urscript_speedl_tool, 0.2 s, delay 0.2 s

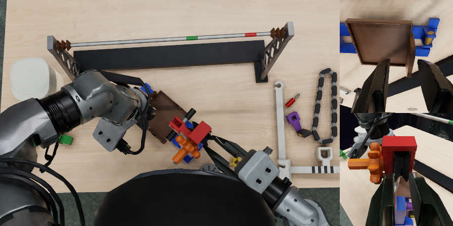R 71 621 62, -72 25 64, 67 2 75, 14. L -51 746 151, 19 97 17, -75 3 66, 31. Camera 821, 0 98 18, 100 0 0

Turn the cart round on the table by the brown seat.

speedl(in_tool([0.000, 0.000, 0.000, 0.00, 0.00, 0.00]), a=5) # right
rq_move(255) # right
speedl(in_tool([0.000, 0.000, 0.000, 0.00, 0.00, 0.00]), a=5) # left
rq_move(155) # left
